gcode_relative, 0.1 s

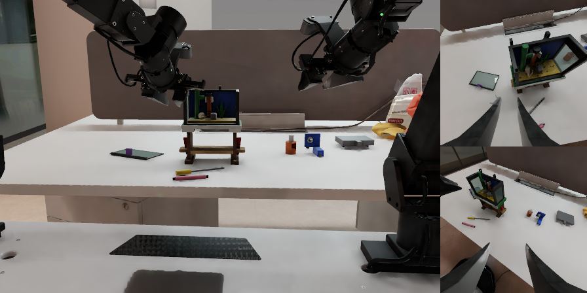R 324 -211 202, 70 42 -57, 52 -86 0, 59. L 401 90 157, 78 -7 -62, -16 -98 -9, 27. Camera -474 -85 264, 97 8 -23, 8 -100 0

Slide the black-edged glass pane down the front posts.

T1 G91 G1 X0.0 Y0.0 Z0.0 A0.0 B0.0 C0.0 S60.3
T2 G91 G1 X6.8 Y17.7 Z-5.4 A0.8 B3.0 C-1.1 S31.9
